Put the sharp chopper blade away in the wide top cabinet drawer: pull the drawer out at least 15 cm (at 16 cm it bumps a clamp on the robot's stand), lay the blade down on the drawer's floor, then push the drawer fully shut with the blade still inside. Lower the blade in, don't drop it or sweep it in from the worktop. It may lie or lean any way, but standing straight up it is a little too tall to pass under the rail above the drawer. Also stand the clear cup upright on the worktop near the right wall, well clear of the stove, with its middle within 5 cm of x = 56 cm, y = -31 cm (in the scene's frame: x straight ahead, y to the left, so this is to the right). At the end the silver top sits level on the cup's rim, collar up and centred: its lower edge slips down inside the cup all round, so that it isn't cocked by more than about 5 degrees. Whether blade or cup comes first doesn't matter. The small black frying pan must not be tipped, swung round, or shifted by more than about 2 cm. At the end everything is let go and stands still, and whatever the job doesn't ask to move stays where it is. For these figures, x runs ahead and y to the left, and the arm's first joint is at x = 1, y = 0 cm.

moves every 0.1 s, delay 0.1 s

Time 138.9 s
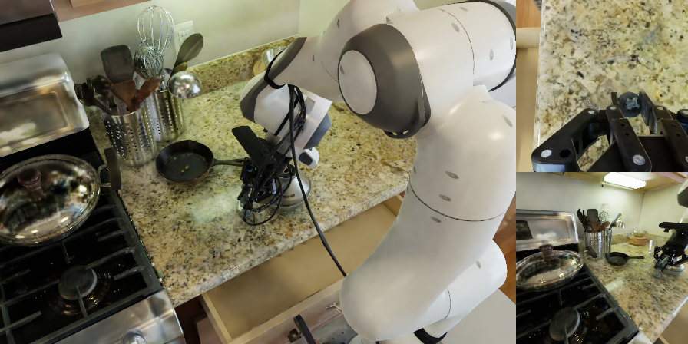C547 R489709415451583474453500589028e547571352

R511467493503496500490
R522456486507491500490
R544458471513484501490
R563466457518477501490
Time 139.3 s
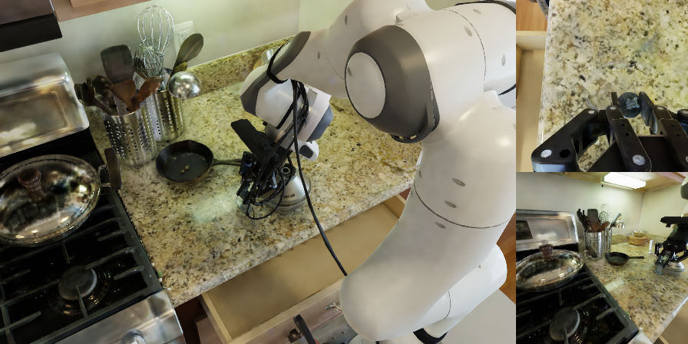C547 R489703414451583473449498586028e550569347

R577475445521472501490
R582481440523469501490
R585485446525465502490
R587488455526463502490
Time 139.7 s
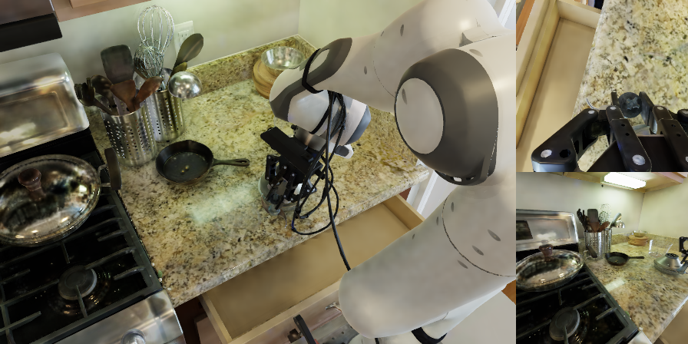C547 R509697403458587476428484568028e559566328

R589493472526461501490
R589497487526459501490
R586502501525458500490
R585506510523458499490
